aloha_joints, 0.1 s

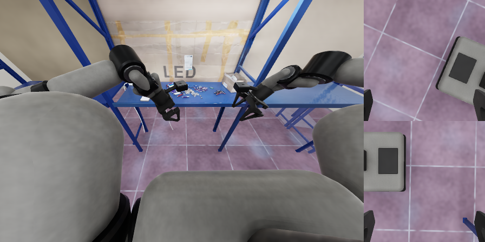R joints -28 101 -13 -140 40 22 -65, 408 -198 223, 0 46 -89, 100 0 0, 89. L joints -41 68 -25 -147 58 74 -26, 406 93 224, 18 -42 -89, -92 -40 0, 89. Torso joints 685. Base. Camera 67 59 531, 68 -1 -73, -1 -100 0
[-0.713, 1.181, -0.444, -2.570, 1.013, 1.290, -0.451, 0.99, -0.480, 1.769, -0.233, -2.449, 0.697, 0.382, -1.142, 0.99, 0.685, 0.000, 0.000, 0.000]

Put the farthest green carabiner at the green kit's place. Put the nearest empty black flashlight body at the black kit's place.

[-0.713, 1.181, -0.444, -2.570, 1.014, 1.290, -0.451, 0.99, -0.480, 1.769, -0.233, -2.448, 0.697, 0.382, -1.142, 0.99, 0.685, 0.010, 0.000, 0.000]
